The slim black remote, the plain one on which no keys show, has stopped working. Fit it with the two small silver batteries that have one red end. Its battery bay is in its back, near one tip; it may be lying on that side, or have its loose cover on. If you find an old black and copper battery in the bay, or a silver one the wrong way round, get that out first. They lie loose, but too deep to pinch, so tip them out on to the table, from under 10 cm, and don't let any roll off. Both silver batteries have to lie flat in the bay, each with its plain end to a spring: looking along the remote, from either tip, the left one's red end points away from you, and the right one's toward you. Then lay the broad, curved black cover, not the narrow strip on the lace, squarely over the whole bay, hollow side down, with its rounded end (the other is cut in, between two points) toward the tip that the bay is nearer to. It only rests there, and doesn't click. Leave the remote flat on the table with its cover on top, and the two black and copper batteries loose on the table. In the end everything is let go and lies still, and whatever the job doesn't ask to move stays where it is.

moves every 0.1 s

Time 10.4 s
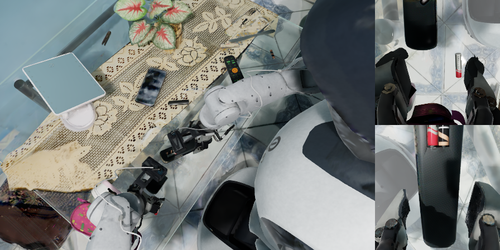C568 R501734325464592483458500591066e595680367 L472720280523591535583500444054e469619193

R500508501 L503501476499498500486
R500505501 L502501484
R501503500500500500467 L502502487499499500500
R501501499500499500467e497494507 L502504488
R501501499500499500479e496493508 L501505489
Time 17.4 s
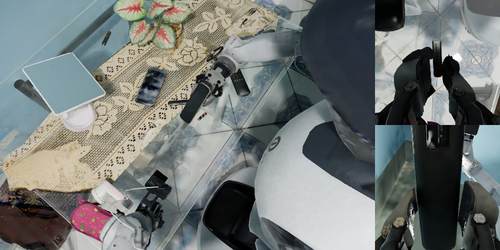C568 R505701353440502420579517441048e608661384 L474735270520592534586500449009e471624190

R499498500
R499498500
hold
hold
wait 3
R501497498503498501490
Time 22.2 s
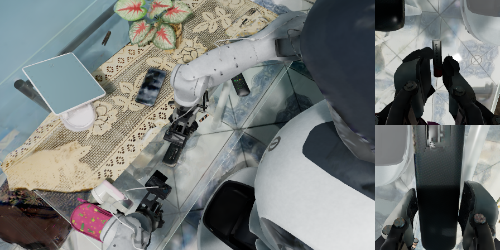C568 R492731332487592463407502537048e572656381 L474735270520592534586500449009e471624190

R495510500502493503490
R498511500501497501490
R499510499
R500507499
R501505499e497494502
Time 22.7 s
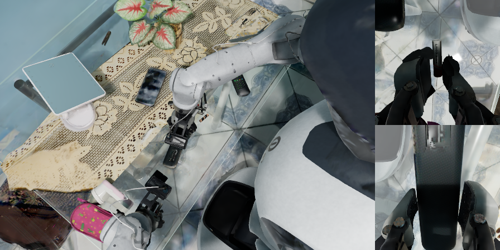C568 R491735331488592463405500532048e571657380 L474735270520592534586500449009e471624190

R500503499e497493503
R499501502
R499500502
hold
hold
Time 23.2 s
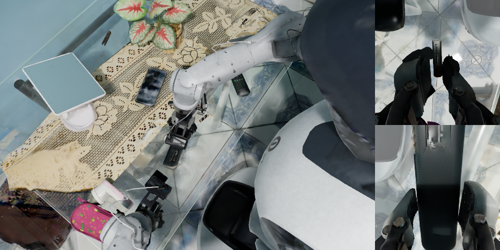C568 R492735332488592463405500532048e570655380 L474735270520592534586500449009e471624190

R499500500500500501521
R499500500500500500521
R500500500500500500516
hold
hold
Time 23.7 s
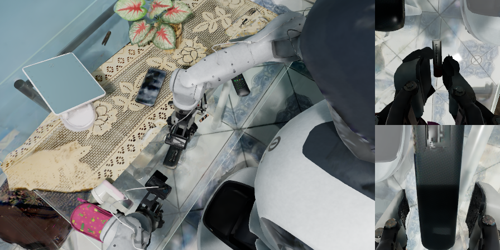C568 R491735332487592463405500532067e570655380 L474735270520592534586500449009e471624190

hold
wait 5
R501494502500501500500 L501495501
R502488503500502500500 L501490503
R503475510500507500500 L502477510500498500500
R505466514500511500500 L502466516501497500500
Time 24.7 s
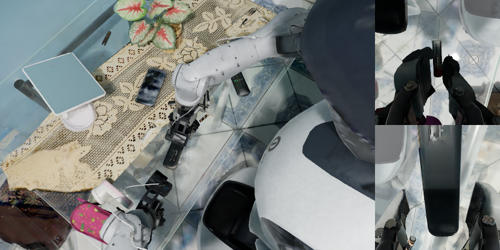C568 R493729334485592464408501539067e574653383 L476730272520592533587499450009e471623190

R509467526500518501500 L506462534502495501500
R514471533500523501500 L509463547501493501500
R518482538501526500487 L515478560501493501500
R518488536501526500487 L515492564501492501500e486518546
R520499535500525499482 L516506553500493500500e491525542
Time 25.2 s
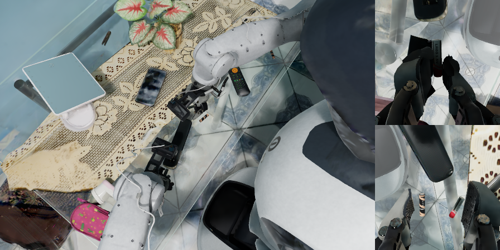C568 R500718351471592474433499575054e591647391 L481719297514592536593501464009e466623203

R520505535500525500488 L514513542501494499500
R518510532499524500493 L508511524500497499500
R517513530499522499500e527504499 L504506512
R513511521500516499500e519505498 L500502505
R510509514500511499500
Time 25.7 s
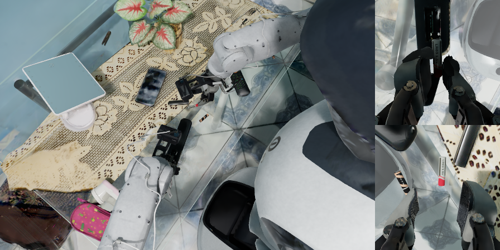C568 R507723365463592487465500594045e604647391 L484723306513592537594500467009e465629213

R504504505500505500500
R501501502
hold
hold
hold
R497510499500500500481 L502506507
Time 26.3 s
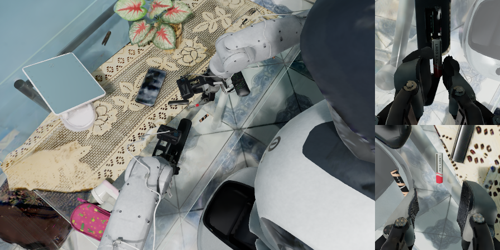C568 R507724366463592488468499595041e605647391 L484723307513592537595500467009e465629214

R494518498500500500481 L504511513
R496520497499499499488 L506512515
R498512498 L503507509
R499509499 L502506507
R498509498 L501507507
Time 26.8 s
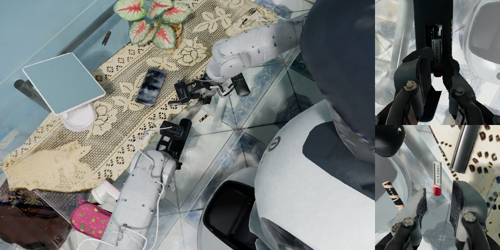C568 R506730366463592487467500594026e602650390 L485728312513592537595500467009e465632219

R499510498 L502507507
R500508499 L501506506
R500506499 L501504504
R500506499 L501504503
R500507498 L501505502
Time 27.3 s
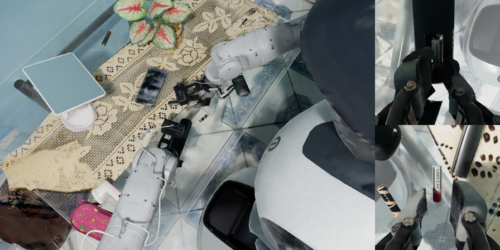C568 R505733366463592487467500594026e601651390 L486730314513592537595500467009e465634222

R501508499 L501506501
R501507499 L500505501
R501504499500500500481 L500503500
R501502498500500500481
R501501499500500500490
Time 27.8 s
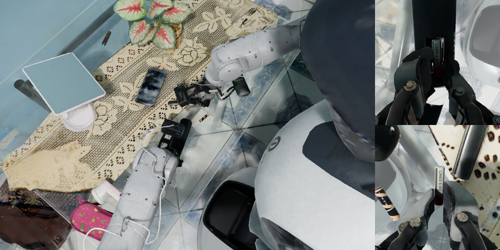C568 R505735365463592487467500594009e601652389 L486731314513592537595500468009e466635223

hold
hold
hold
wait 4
L500500500500501500511
L500500500500501500511
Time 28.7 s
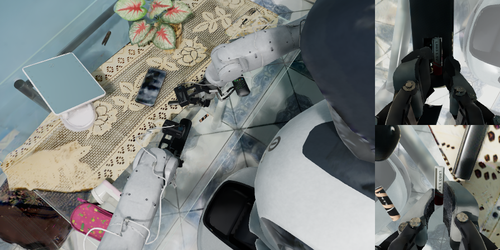C568 R505735365463592487467500594009e601652389 L486732314514592537594500467015e466635223

L499500500500500501508
hold
hold
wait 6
R499495498 L499495499
R499490497500498500500 L498489497
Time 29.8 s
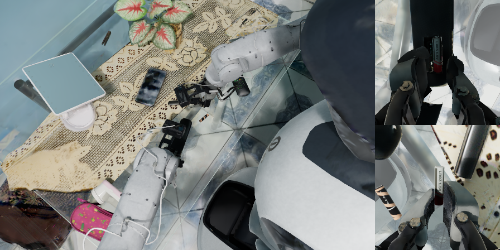C568 R506735365463592487467500594009e601652389 L486731314513592537594500466019e466634223

R493473488500492500500 L491472487500502499500
R488458481500487501500 L484456479501504499500
R479454470500481503500 L473455469501506501500
R477460464500477502500 L470462462501508501500
R476472459499475502500 L465475454501508501500e510490449
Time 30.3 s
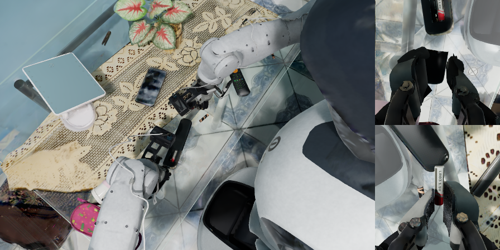C568 R501719351470592476439501579009e593649390 L477713299518592535589500455019e466623205

R475481460499475502500e465510490 L463485450501508500500e514498451
R478495460500475501500e463514486 L465494449500507499500
R477502458499475502500 L465499451500507500500
R481509462499477501500 L472500462500506500500
R481510465500479501500 L479500472500503500500
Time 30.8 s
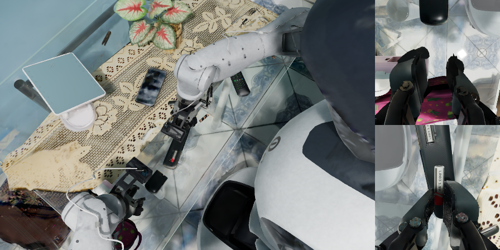C568 R492720331483592465410501545009e575654383 L461711276523592531581500442019e471621188

R485508475500485501500 L489500486
R489505483499491501500 L495500493
R493501493500496501500 L499499498
R496498497
R497497500
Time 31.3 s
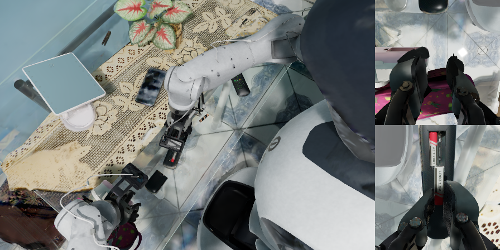C568 R489723325487592463406500533009e568655379 L459711273523592531581500442019e473621186

R497497500
R497497500
R498497500
R498498500
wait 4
R497507492
R495512486
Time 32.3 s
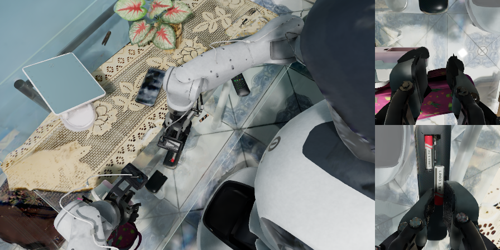C568 R487723325486592463406499533009e567656378 L459710273523592532581500442019e473621186

R497514483
R500509491
R500508493
R499509494
R499509492e493497497
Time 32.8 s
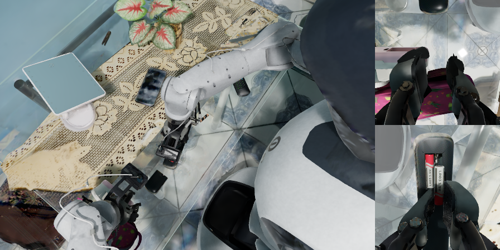C568 R486728319486592463406499533009e564658375 L459710273523592532581500442019e473621186

R499508494500499499500e493496498
R499506497
R500506498
R501507498
R501508497
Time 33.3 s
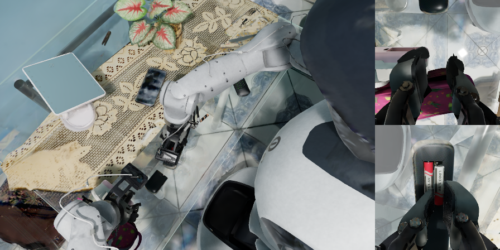C568 R485731318487592463405499532009e562658374 L459710273523592532581500442019e473621186

R501506498
R502503499
R502502499e498495502
R502502499e498495502
hold
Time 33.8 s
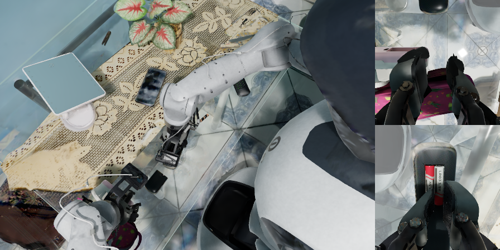C568 R485732317487592463405500532009e562657374 L459710273523592532581500442019e473621186

hold
hold
hold
hold
hold
hold
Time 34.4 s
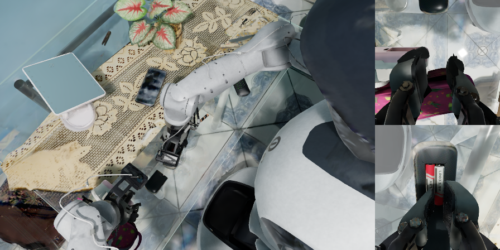C568 R485732317487592463405500532009e562657374 L459710273523592532581500442019e473621186

R500500500500500500510
R500500500500500500510
R500500500500500500508
hold
hold
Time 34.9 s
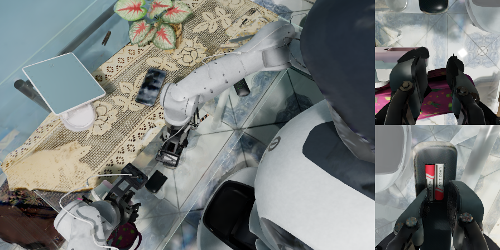C568 R485732317487592463405500532019e562657374 L459710273523592532581500442019e473621186

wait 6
R501494502
R502489503
R504478509
R506470513
R503475512
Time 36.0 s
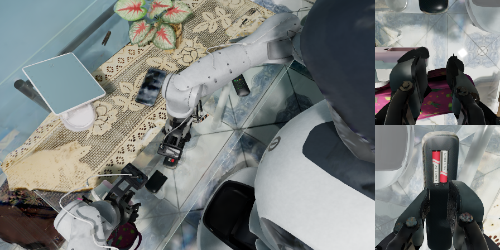C568 R488724320488592462405501532019e564654378 L459710273523592532581500442019e473621186

R506480514 L507506512500501500529
R512480518 L514512524500501500529e490500521
R513479523 L520515529500501499519e488502526
R513482524500500501510 L518515527500501500537
R514486525500500500510 L517516528499501500534
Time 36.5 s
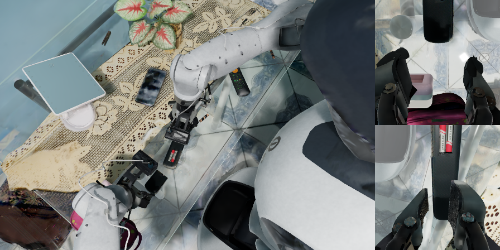C568 R493715328487592462405500532023e571648385 L465715284523592533581501442058e469622194

R515487525501500500506 L519517527499501500522
R517491527501500500522 L512510515500500500505
R519495530500500501521 L505504503
R516498527500500500513
R517499527501500500513
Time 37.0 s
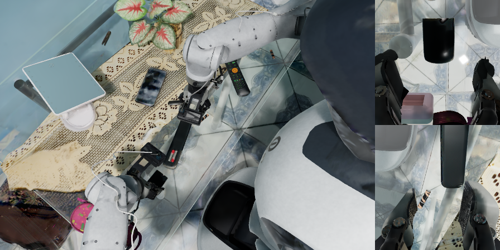C568 R503711343488592463405500532051e584644390 L469719291523592532581500441080e467625201

R517499525500500500511
R515500525500501500507
R510500517
R508500513
R508500511
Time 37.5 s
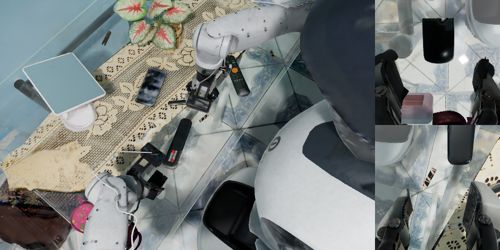C568 R509711352487592462406500533060e592642392 L469719290523592532581500441080e467625201

R507501511e508491503
R506500509e506491503
R505500509
R504500507
R502501504
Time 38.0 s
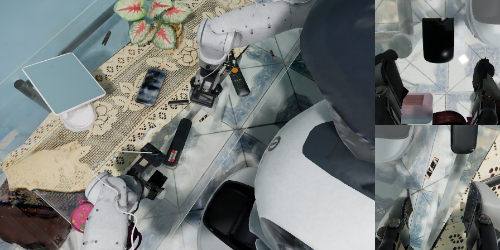C568 R511711356487592462406500533060e595639393 L469719290523592532581500442080e467625201

R502500504
R503500505e502492502
R503500506e503491502 Le499495504
R503500506 Le498495504
R501500504
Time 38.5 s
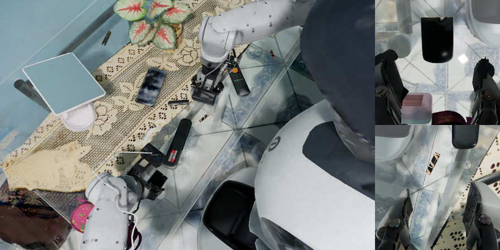C568 R512711358487592462406500533060e596637394 L470720290523592532581500441080e466624201

R501501502
hold
hold
hold
hold
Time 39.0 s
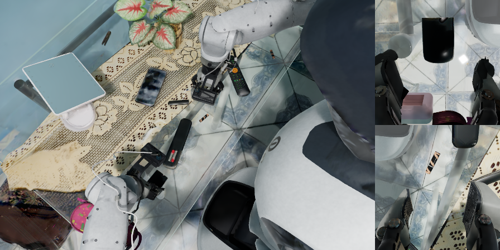C568 R512711358487592463406500533060e596637394 L470719290523592532581500441080e466624202

hold
hold
hold
L503513503499501500489
L505523506499501500489
L507527504499500500492
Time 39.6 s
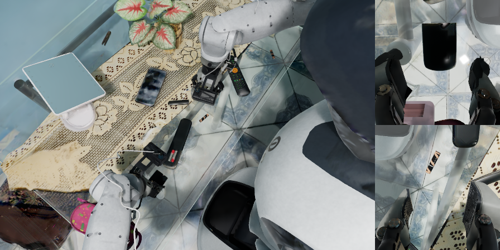C568 R513711358487592463405500533060e596637394 L470723292523592532581500441071e466625204

L504518501
L503514500
L502513501
L503514500
L502512500
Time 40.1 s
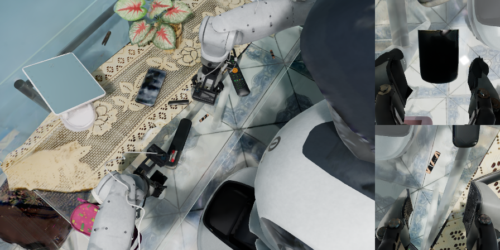C568 R513711358487592463405500533060e596637394 L472731293523592532581500441069e466629207

L501508500
L501506499
L501507499
L501508498
L501508499
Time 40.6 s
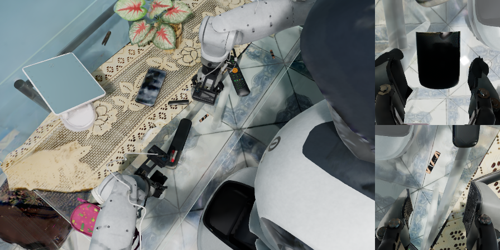C568 R513711358487592463405500533060e596637394 L472734293523592532581500441069e466631209

L500508499
L501505499e502507498
L501503498500501500478e502506497
L500501499500500499478
L500500499500500499486
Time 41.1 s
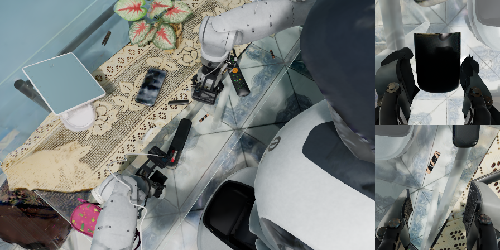C568 R513711358487592463405500533060e596637394 L472736293523592531581500441051e466633208

hold
hold
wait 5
L501487501500499500500
L502473502
L504462511500495502500
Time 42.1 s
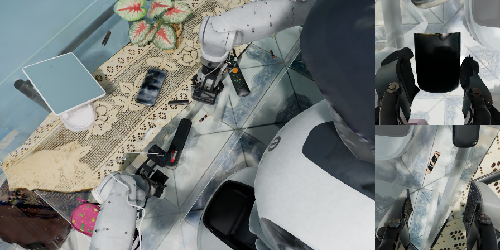C568 R513711358487592463405500533060e596637394 L473730293523592531582499443050e466631207

L507460517500492502500
L513470521500491501500
L511483520499491502500
L512491517499493501500e499507510
L510496515499494501500e500509509
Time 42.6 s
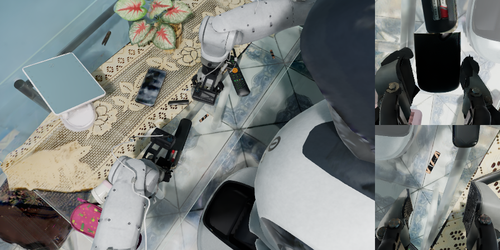C568 R513711358487592463405500533060e596637394 L478719302516593532590500457050e465628209

L510500512499494500500
L509501510500496500500
L506501508500497500500
L505501506499498500500
L505500506499498500500
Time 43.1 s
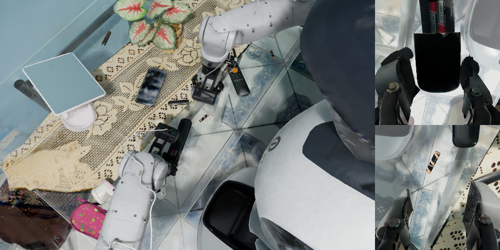C568 R513711358487592463405500533060e596637394 L481720305514594532593499463050e465630213

L503500506500497500500
L503501506500497500500
L504501505
L503500504
L500500502
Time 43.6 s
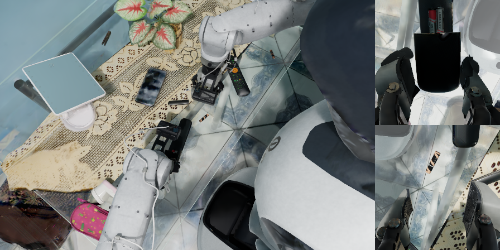C568 R513711358487592463405500533060e596637394 L483721307513594532594499465050e465631215

hold
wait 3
L503508509499499501500
L505515516
L508517516
L504512509
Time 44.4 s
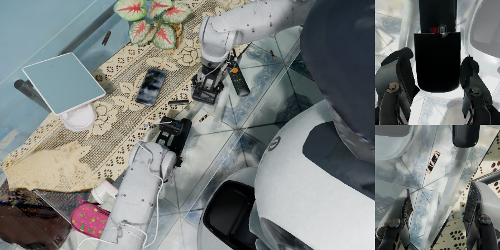C568 R513711358487592463405500533060e596637394 L484725313512594532594500466050e466634221

L503510506
L502510506
L503511506
L502509505
L501507503
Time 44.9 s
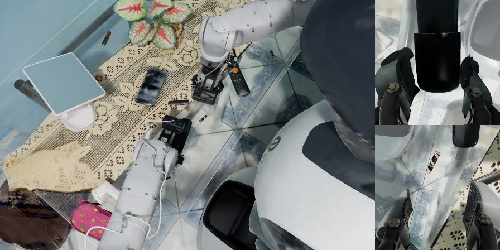C568 R512711358487592463405500533060e596637394 L485729316512594532594500466050e466637225

L501504501
L501505500
L500506501
L500507500499501500500
L501507500
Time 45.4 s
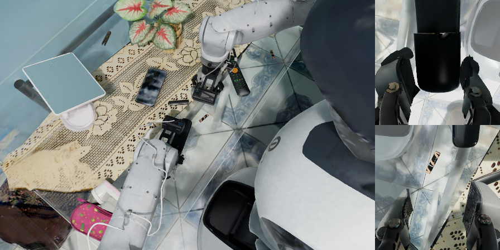C568 R512711358487592463405500533060e596637394 L485732316512594531594500466050e467638226

L501505500
L501502499
hold
hold
L500501500500500500520
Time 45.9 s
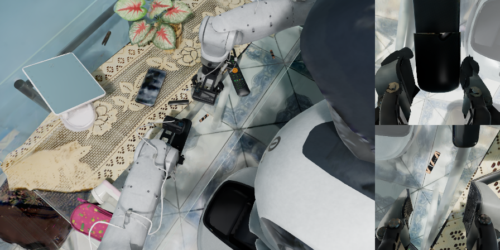C568 R512711358487592463405500533060e596637394 L486732316512594531594499466053e467638226

L500501500500500500520
L500500500500500500514
hold
hold
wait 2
L499479497
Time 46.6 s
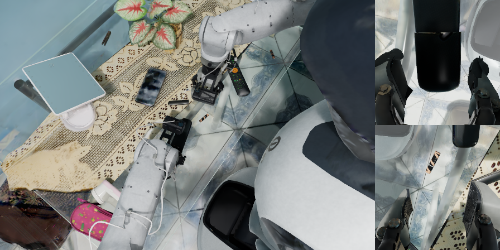C568 R512711358487592463405500533060e596637394 L486732316512594530594499466069e467637226

L497457493
L492445490
L491444487
L494467492e499492481
L496487499e501502492
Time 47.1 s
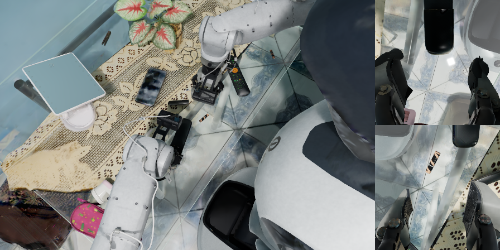C568 R512711358487592463405500533060e596637394 L483711311512594531594500466069e465629217

hold
hold
hold
hold
hold
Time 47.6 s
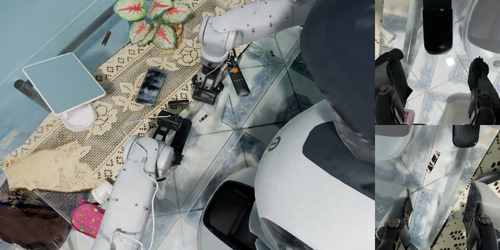C568 R512711358487592463405500533060e596637394 L484711311512594531594499466069e465630217

hold
hold
hold
hold
hold
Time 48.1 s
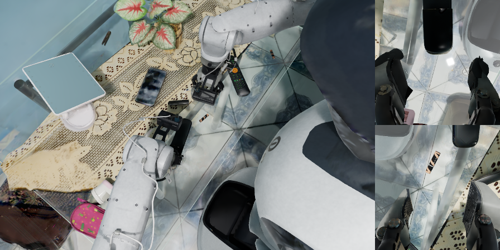C568 R512711358487592463405500533060e596637394 L484711311512594531594499466069e465630216

hold
hold
hold
hold
hold
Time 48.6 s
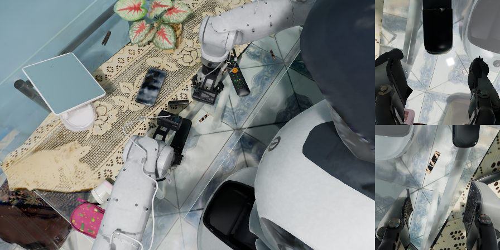C568 R513711358487592463405500533060e596637394 L484711311512594531594499466069e465630216

done
